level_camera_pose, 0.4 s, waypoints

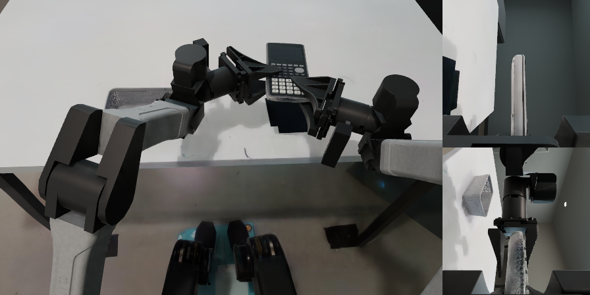R 157 446 495, -91 1 41, 0 -100 3, 20. L 116 450 518, 87 2 49, 1 -100 2, 37. Camera 614, 0 80 60, 100 -1 0
R539611374409501541500400503020 L529612379587502549501400502037

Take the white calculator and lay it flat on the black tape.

R539611374409501541500400503000 L529612380587502549501400503000
